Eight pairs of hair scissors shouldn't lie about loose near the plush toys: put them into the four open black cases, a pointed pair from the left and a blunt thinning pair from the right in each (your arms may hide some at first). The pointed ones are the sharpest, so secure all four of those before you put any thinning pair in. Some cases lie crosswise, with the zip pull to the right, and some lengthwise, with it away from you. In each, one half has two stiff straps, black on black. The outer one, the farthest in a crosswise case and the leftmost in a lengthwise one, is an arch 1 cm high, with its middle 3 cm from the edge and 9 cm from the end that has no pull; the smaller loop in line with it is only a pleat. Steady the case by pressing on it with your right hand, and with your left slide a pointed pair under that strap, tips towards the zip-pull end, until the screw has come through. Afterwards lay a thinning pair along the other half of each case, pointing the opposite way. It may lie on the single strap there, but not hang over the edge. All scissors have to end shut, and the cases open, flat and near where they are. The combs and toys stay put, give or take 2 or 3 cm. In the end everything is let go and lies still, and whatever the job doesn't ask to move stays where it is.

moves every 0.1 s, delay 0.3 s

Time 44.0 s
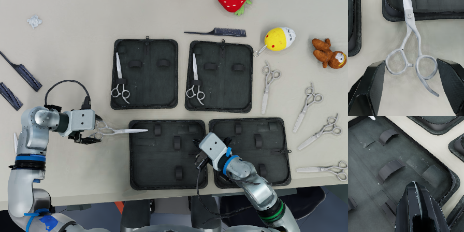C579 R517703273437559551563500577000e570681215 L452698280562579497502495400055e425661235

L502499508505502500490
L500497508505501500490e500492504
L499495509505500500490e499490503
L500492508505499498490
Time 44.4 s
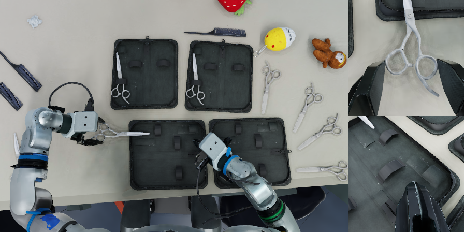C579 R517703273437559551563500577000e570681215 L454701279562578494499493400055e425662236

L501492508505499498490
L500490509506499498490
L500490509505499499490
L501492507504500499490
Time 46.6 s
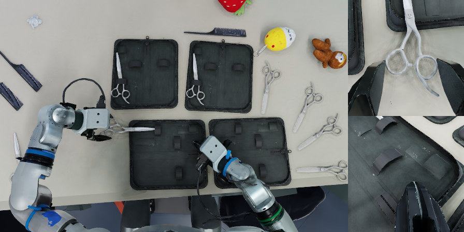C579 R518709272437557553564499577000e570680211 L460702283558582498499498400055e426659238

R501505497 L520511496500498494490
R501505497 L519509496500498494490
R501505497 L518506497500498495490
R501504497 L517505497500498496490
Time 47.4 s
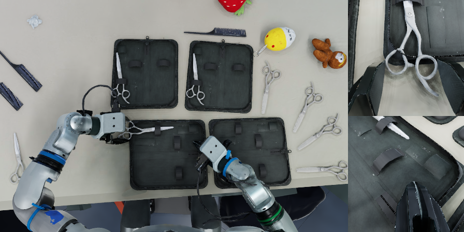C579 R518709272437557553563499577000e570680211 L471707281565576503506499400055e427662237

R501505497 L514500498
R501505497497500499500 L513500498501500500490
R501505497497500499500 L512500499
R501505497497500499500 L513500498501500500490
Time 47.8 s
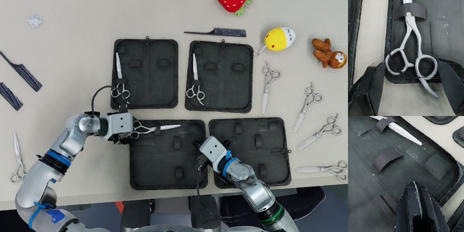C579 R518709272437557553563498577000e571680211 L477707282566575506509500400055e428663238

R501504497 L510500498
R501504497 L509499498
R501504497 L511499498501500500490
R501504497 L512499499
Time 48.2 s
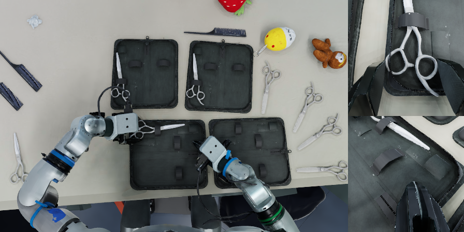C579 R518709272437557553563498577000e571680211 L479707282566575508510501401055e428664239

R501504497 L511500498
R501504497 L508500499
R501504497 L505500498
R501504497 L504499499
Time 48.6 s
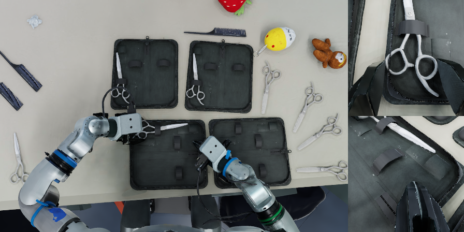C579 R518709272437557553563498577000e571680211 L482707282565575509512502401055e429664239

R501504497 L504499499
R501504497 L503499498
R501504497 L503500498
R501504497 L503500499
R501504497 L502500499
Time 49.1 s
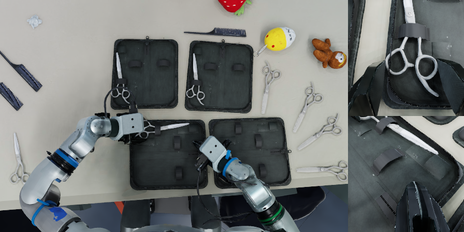C579 R518709272437557553563498577000e571680211 L483707282565575509512502401055e429664240

R501504497
R501504497
R501504497
R501504497 L501499500501500500516
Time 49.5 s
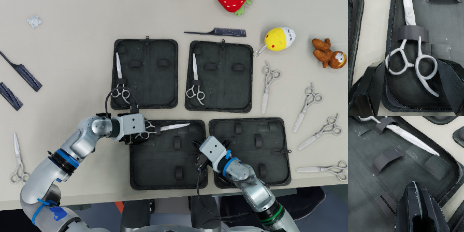C579 R518709272437557553563499577000e571680211 L483707282565575509511502401055e429664240

R501504497 L501499500501500500516
R501504497 L500500500500500500515
R501504497 L498501501
R501504497 L498501501
R501504497
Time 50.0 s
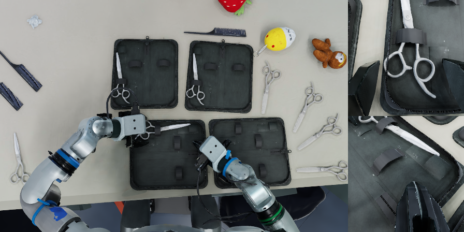C579 R518709272437557553563499577000e571680211 L484707282566575509510503401068e429664240

R501504497
R502493497 L499490501
R502483497 L499479501
R512474498498506499500 L495471505500493499500
R518468502500511500500 L492471508500487498500
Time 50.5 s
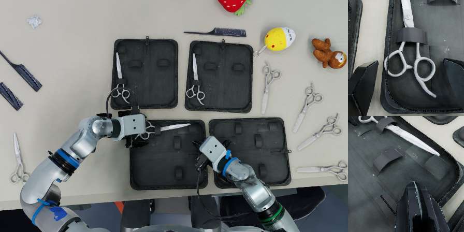C579 R518709272437557553563499577000e571680211 L484707282565575509511503401071e429664240

R530477502499517500500 L487480513500481498500
R537487501498520500500 L486487516500479498500
R541493502498523500500e501493479 L485494517500477497500
R542493504499523500500e501494483 L483497517500476498500
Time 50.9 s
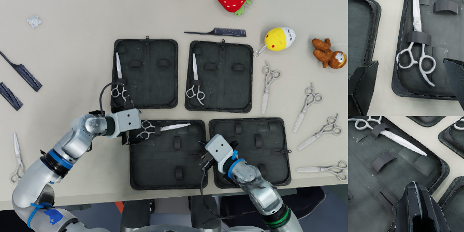C579 R522703272442560554568500573000e572679212 L481700284564575514518503402071e427660239

R540493504499523500500 L483497517501476498500
R542494504499524500500 L483497517501476498500
R542496502498524500500 L482498516500476498500
R543497502498524499500 L481497516500476498500
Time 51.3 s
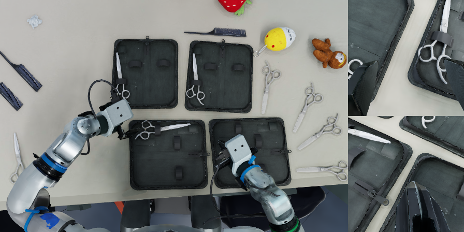C579 R537700272460563566586502550000e572677205 L475696291558574534547504412071e425659237

R542497502498524499500 L480498514500476498500
R542498501497524500500e502497499 L479498512500476498500
R542497501498524500500e504496500 L476498509500477498500
R543496502498524500500 L473498506501477498500e497511490
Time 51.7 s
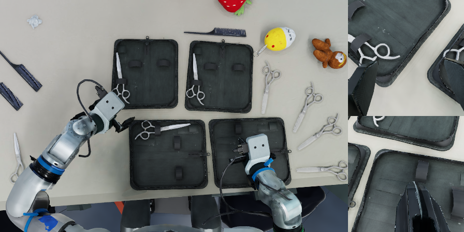C579 R551700274481566573597502524000e571678203 L468695296547572551570504429071e425660235

R543497502499524500500 L468499499501477498500e494510483
R543498502498523500500 L464496495502477498500
R532506502499518500500 L463493489502480498500
R521513502500512500500 L464493486503483498500
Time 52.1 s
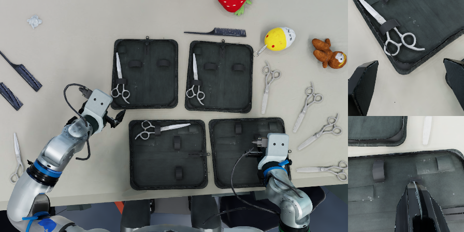C579 R565700275503569573600500495000e571678203 L459696299532572562587503452071e424662232

R511510501501506500500 L467493482503487498500
R507503501 L469492481504490498500
R503498501 L471491480504492498500
R503498501 L473489480505494498500
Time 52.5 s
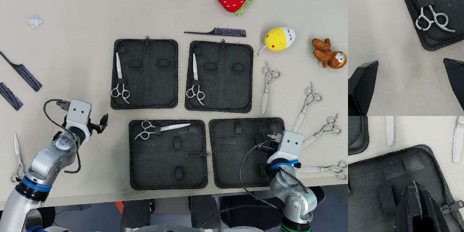C579 R574702275516571569597500477000e571679204 L447697294518572567596503472071e421662224

R502498501 L474488480505496499500
R502498501 L473488480505496500500
R502498501 L471490479505497501500
R502498500 L470492476504497502500
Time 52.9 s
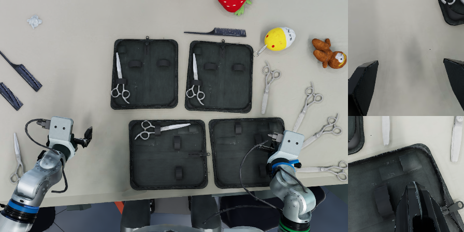C579 R576704275517570569597500475000e570680204 L435698282510573568599500485071e418658210

R501499500 L469495474502497502500
L470497473502497502500
L469499472501497502500
L468499472501497503500
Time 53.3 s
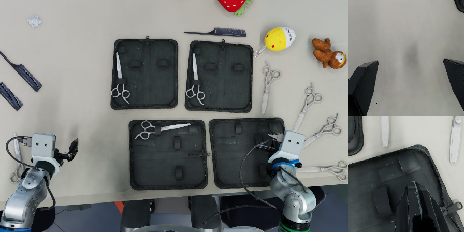C579 R576703275518570569597500475000e570679204 L426697273508570571599499490071e419658197

L467500472500496503500
L466501472500495502500
L465503472500495501500
L465504473500494501500
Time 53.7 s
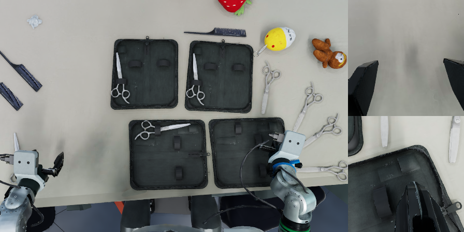C579 R576703275518570569597500475000e570679204 L418696265506569572600499493071e421658188

L475504480499496502500
L477505483498495502500
L479506485498495502500
L477507484498494501500
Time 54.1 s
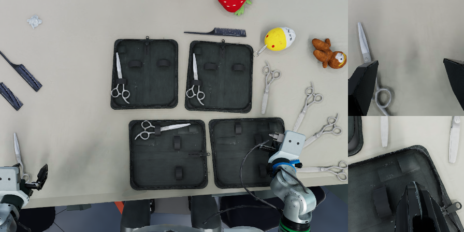C579 R576703275518570569597500475000e570679204 L407697255501567574600499500071e425658181

L480506486498494501500
L487505489497496501500
L490505490497497501500
L490505491497497501500
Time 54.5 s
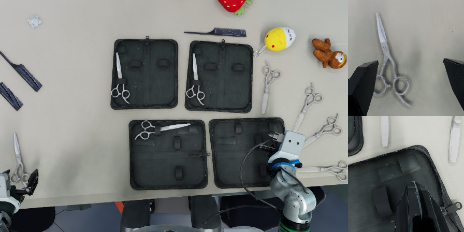C579 R576703275518570569597500475000e570679204 L401697252497567574600499505071e426658180

L489505491498497501500
L489506491498497501500
L490506490498497500500
L490506490497497500500
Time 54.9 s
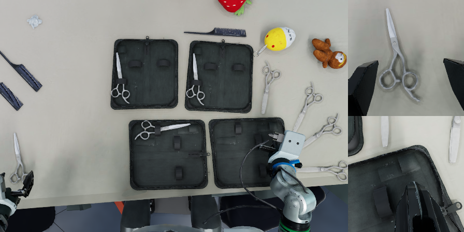C579 R576703275518570569597500475000e570679204 L398698251494567574600499509071e426659180

L492505491497498500500
L495504492497499501500
L497503494497499501500
L498503494
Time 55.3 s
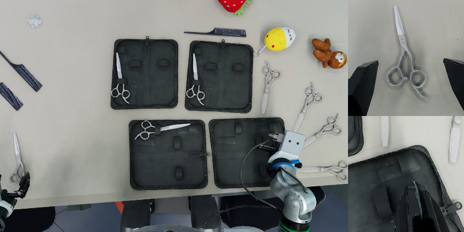C579 R576703275518570569597500475000e570679204 L395699249492567574599498512071e426659181

L499503494
L499503494
L500502495
L500502497
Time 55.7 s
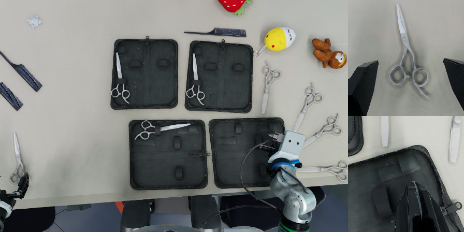C579 R576703275518570569597500475000e570679204 L394699249492567574599498513071e426659181

hold
hold
hold
L500508499
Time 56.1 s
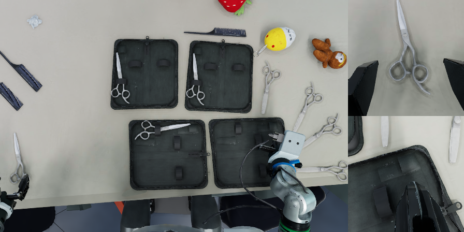C579 R576703275518570569597500475000e570679204 L394700248492568573599499513071e426659180

L500515498
L499513499
L498513498
L499511499
L499511500
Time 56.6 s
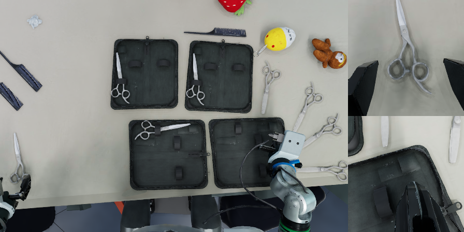C579 R576703275518570569597500475000e570679204 L394702248492569572599499513071e426660180

L500509500
L500508500
L500508500
L499506500
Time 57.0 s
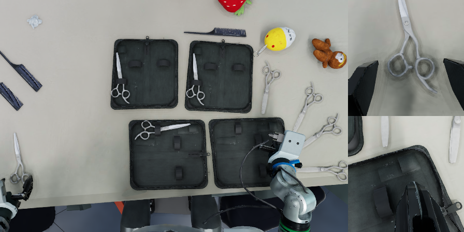C579 R576703275518570569597500475000e570679204 L394706247491569572599499513071e426662181

L500506500
L500506500
L500505500
L500504499
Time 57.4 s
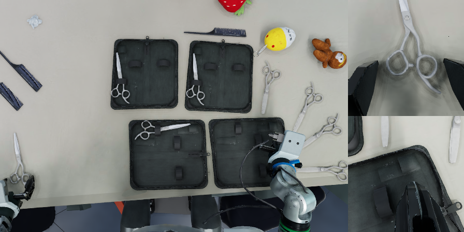C579 R576703275518570569597500475000e570679204 L394708247491569572599499513071e427663181

L500504498500499500460
L500504499499499499460
L502504499499500499460
L502504499499500499460
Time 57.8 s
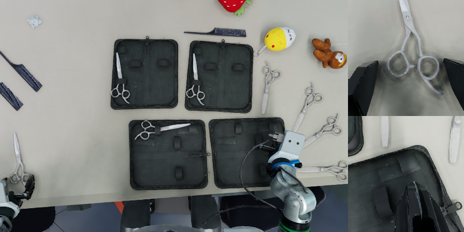C579 R576703275518570569597500475000e570679204 L394709247490568573599500513064e427664182

L502503498499500499460
L502503499499500499460
L502504498
L502503498
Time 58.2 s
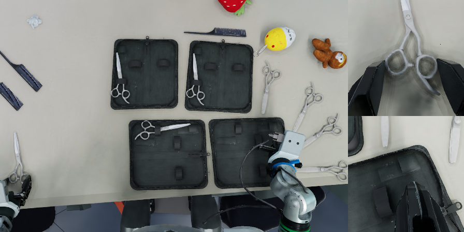C579 R576703275518570569597500475000e570679204 L393709247489568573599501514055e427664181

L502503499
L502503499
L502503499
L502503499
L502503499
L502503499
L502492499
L503481499
L510472504500502499490
L516464514504504500490
L526469523507507501490
L531478524506508501490
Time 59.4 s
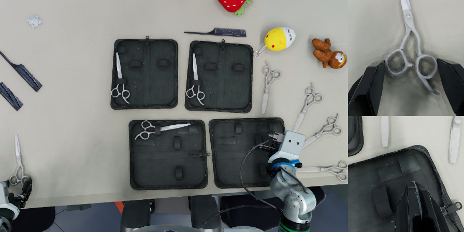C579 R576703275518570569597500475000e570679204 L394708246490570570599500514055e427663181

L534486525506509500490
L535489525506509500490
L537490525506509500490
L538491524505509500490
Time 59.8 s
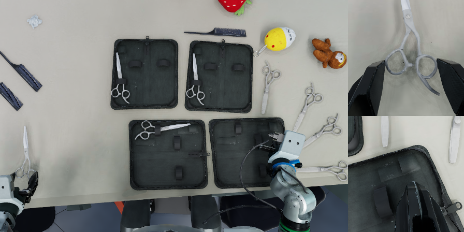C579 R576703275518570569597500475000e570679204 L403700251496569573600499506055e426659180

L538491524505509500490
L538492523505509500490
L538493522505509499490
L538493522504509499490
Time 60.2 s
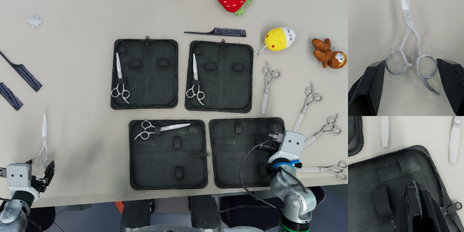C579 R576703275518570569597500475000e570679204 L415698260504565576600499495055e425661183

L538493522504509499490
L538493522504509499490
L538494520504510499490
L539494520504510499490
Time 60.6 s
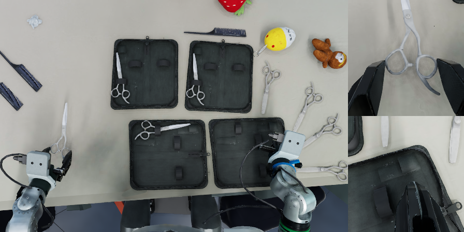C579 R576703275518570569597500475000e570679204 L425697266511563577599500486055e423663187

L540494518503511500490
L541494517503511500490
L541495515502512500490
L541496515502513500490
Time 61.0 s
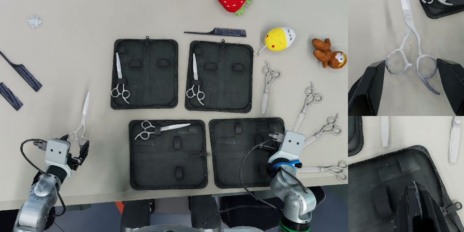C579 R576703275518570569597500475000e570679204 L439696275521560577596501474055e421665196

L541497513501514500490
L541498512501514501490
L541499510500515501490
L540500509499516502490
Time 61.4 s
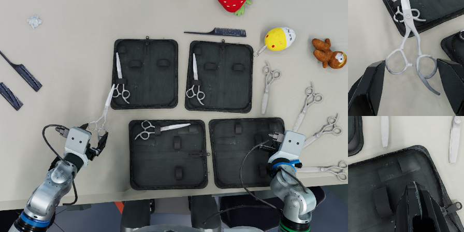C579 R576703275518570569597500475000e570679204 L452694281531559575591502460055e420666207

L540501506499518503490
L540501505499519504490
L540501503498520504490
L539501501498521505490
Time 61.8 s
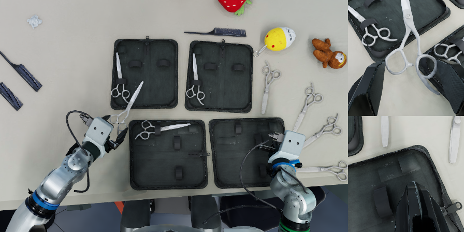C579 R576703275518570569597500475000e570679204 L467694285544560567582503443055e421668219

L537501499498521506490
L535501497498522506490
L533500496497522506490
L532500496498522506490
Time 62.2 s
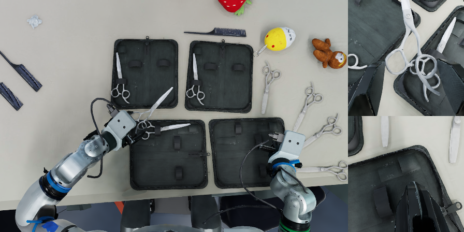C579 R576703275518570569597500475000e570679204 L481694286557564552565504424055e426668231

L532499495498522506490
L532499495498522506490
L532498496498522505490
L530498497499521505490
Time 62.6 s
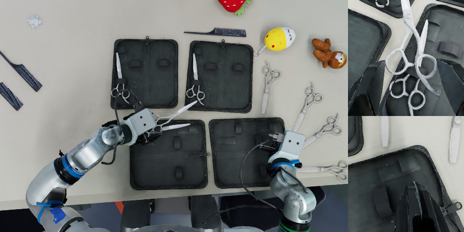C579 R576703275518570569597500475000e570679204 L493696284564571531542503409055e432667241

L521496500501514503490
L519496501502512502490
L518495501502512501490
L521493502502513501490
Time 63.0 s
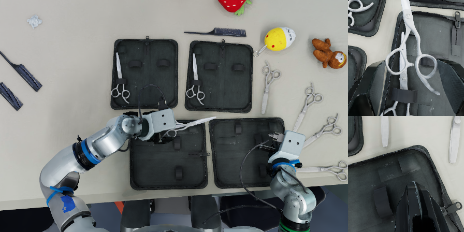C579 R576703275518570569597500475000e570679204 L503697282564576511518498402055e440664250

L517493503503510501490
L512492504503506500490
L508493505504504499490
L508494506504504498490
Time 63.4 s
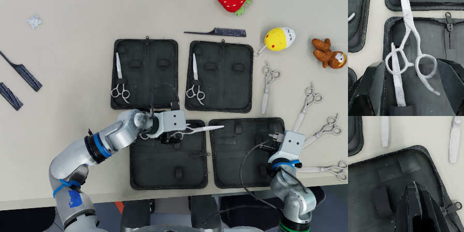C579 R576703275518570569597500475000e570679204 L508699281562578500505495400055e445663253

L509495506505504498490
L509496506504504498490
L509496505504503498490
L508495505504503498490
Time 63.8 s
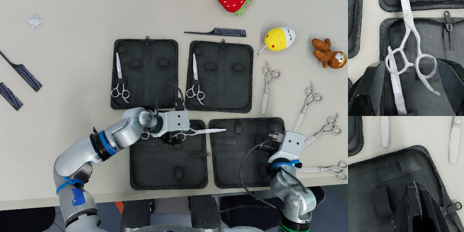C579 R576703275518570569597500475000e570679204 L510701280561579496501494400055e447663254

L507492505504502498490
L506491505504502498490
L506490505504502498490
L506490505504502498490
